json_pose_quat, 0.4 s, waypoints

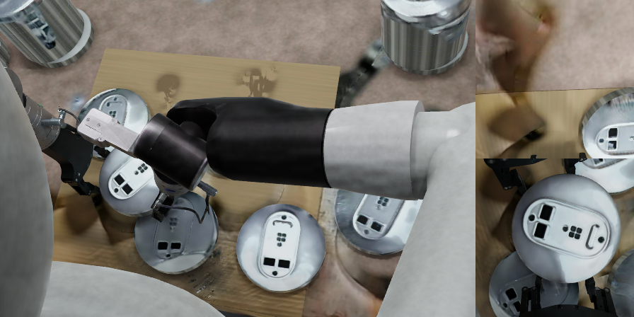R 320 102 46, 14 31 -94, 92 -39 0, 58. L 351 241 46, 0 -20 -98, 100 -4 1, 57. Camera 31 -196 869, 39 22 -89, 15 -97 -18
{"right": {"position": [0.320, 0.102, 0.046], "rotation": [0.094, -0.821, -0.543, -0.146], "gripper": 0.058}, "left": {"position": [0.351, 0.241, 0.046], "rotation": [0.075, 0.719, 0.687, -0.071], "gripper": 0.057}}

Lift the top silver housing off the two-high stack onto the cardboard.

{"right": {"position": [0.308, 0.148, 0.050], "rotation": [0.116, -0.743, -0.644, -0.140], "gripper": 0.054}, "left": {"position": [0.304, 0.271, 0.048], "rotation": [0.095, 0.625, 0.771, -0.076], "gripper": 0.053}}
